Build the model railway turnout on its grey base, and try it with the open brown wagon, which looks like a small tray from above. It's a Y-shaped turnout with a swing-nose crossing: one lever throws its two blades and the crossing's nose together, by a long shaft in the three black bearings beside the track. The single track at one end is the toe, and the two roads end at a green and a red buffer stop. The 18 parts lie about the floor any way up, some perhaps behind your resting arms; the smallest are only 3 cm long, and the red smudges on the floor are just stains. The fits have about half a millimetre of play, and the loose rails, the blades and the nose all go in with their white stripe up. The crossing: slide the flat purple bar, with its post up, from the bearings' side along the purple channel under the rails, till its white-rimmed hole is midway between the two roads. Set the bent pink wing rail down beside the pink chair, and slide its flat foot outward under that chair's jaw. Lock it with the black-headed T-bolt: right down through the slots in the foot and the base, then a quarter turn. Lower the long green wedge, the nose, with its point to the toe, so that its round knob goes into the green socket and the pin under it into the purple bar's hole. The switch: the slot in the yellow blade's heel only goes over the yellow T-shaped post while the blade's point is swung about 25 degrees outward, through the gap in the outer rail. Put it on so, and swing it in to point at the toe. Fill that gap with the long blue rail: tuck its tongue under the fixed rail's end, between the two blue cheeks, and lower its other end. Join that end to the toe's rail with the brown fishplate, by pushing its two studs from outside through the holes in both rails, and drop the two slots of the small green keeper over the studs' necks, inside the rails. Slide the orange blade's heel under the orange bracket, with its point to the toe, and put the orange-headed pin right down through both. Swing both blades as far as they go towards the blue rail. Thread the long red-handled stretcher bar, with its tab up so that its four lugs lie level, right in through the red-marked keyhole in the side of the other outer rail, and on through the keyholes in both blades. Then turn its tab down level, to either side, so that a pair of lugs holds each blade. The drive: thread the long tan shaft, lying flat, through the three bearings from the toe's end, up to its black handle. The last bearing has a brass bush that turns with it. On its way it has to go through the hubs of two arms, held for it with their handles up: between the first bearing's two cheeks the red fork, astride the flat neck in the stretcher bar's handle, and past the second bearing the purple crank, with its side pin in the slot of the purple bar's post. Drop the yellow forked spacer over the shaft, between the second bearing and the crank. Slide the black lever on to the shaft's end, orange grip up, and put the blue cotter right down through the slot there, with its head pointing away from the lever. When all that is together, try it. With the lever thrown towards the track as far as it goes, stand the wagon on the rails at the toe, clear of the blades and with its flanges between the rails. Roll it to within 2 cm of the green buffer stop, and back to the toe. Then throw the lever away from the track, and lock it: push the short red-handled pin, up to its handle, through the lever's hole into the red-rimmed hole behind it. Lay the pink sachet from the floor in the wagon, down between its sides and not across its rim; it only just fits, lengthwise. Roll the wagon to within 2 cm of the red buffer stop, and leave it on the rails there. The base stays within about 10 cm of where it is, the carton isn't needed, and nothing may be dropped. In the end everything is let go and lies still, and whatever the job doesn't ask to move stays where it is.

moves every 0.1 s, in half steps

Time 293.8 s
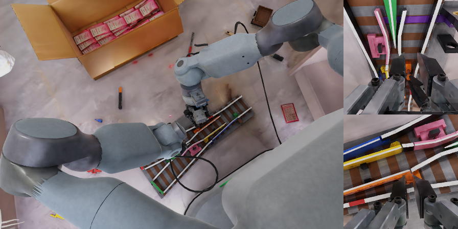C576 R526764303519586452407500464010e582643345 L506752289519597514442499581016e439608259

hold
R502498501
R503496502
R502494501
R501494503
R501494503
R501494503
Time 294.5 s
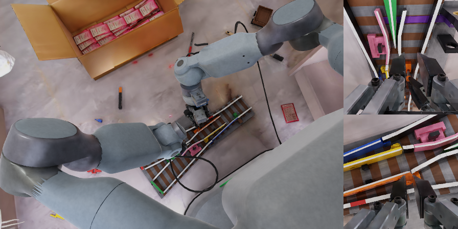C576 R526763303519586452407500464010e583643345 L506752289519597514442499581016e439608259

R501496503
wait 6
R500504500
R501506498
R501506498
R501504498
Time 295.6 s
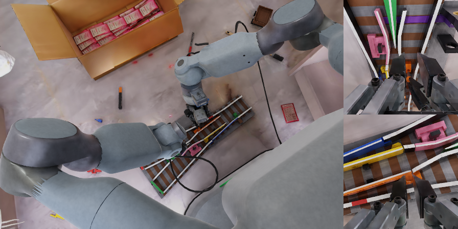C576 R526763303519586452407501464010e583642345 L506752289519597514442499581016e439608259

hold
R498504499
R498504499
R499504497
R499504497
R501504498
hold
R503504499e503512492
